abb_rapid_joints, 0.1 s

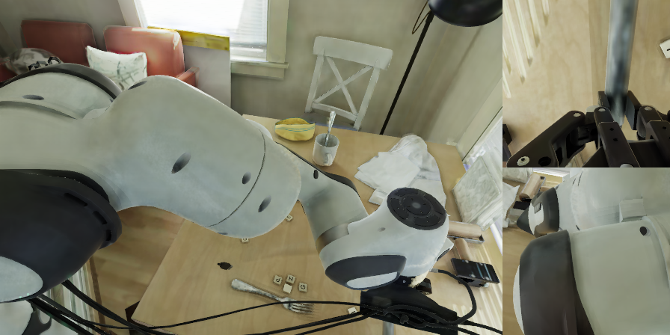R joints -23 44 -1 -93 1 151 -65, 689 -310 75, 24 -10 -97, -62 75 -23, 21. Camera 319 -344 683, 37 62 -70, 85 -52 -1
MoveAbsJ [-23.4,43.9,-1.2,-92.6,0.6,151.3,-64.9], vmax, fine, tool0;
g_MoveTo 21.3;

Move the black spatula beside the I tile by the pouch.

MoveAbsJ [-22.1,41.0,-2.3,-101.0,0.0,157.6,-62.9], vmax, fine, tool0;
g_MoveTo 0.2;
